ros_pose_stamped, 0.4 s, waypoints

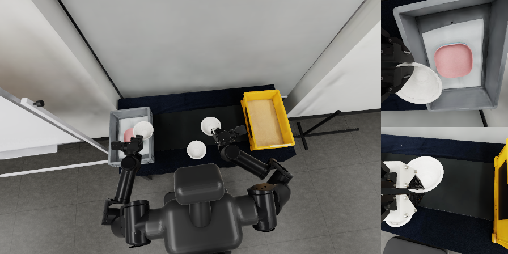R 463 -166 166, 36 6 -93, -92 -15 -36, 9. L 475 308 189, 45 -5 -89, 89 -11 45, 8. Camera 45 17 1477, 35 -2 -94, -11 -99 -2
right_pose: {position: {x: 0.4626, y: -0.1660, z: 0.1660}, orientation: {x: -0.750, y: 0.635, z: -0.117, w: 0.143}}
right_gripper: {position: 0.0088}
left_pose: {position: {x: 0.4746, y: 0.3078, z: 0.1892}, orientation: {x: 0.729, y: 0.644, z: 0.154, w: 0.172}}
left_gripper: {position: 0.0078}

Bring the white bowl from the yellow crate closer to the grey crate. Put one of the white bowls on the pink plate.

right_pose: {position: {x: 0.4742, y: -0.0070, z: 0.1261}, orientation: {x: -0.825, y: 0.533, z: -0.100, w: 0.157}}
right_gripper: {position: 0.0052}
left_pose: {position: {x: 0.4823, y: 0.3834, z: 0.1516}, orientation: {x: 0.686, y: 0.690, z: 0.167, w: 0.161}}
left_gripper: {position: 0.0050}
